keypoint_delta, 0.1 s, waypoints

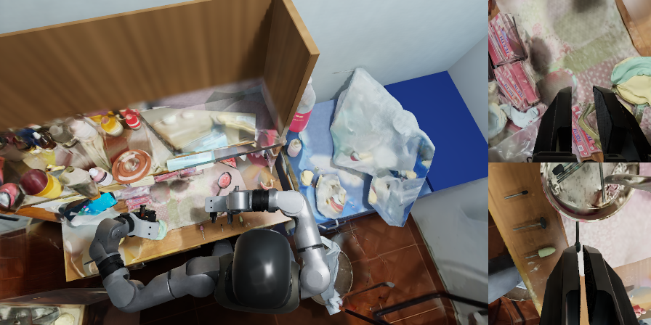R -32 1004 157, -13 99 6, -3 -6 100, 3. L -278 961 122, 39 85 35, -17 43 -89, 15. Camera 1081, 1 95 30, 100 -1 0

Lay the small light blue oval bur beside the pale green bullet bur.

R516509503516499487509502477 L500501499499501496500497504
